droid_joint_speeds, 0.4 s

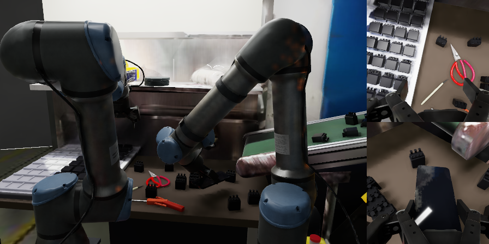R joints -23 -97 -131 -63 48 119, 417 -108 79, 51 -50 -70, -70 -71 1, 71. L joints -77 -71 -125 -51 90 -2, 454 265 265, 39 8 -92, 23 -97 1, 87. Camera -664 -136 572, 96 12 -23, 13 -99 0

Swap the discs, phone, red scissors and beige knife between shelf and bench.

[0.01, 0.05, 0.02, -0.08, -0.01, 0.01, 0.66, 0.00, 0.00, 0.00, 0.00, 0.00, 0.00, 0.00]
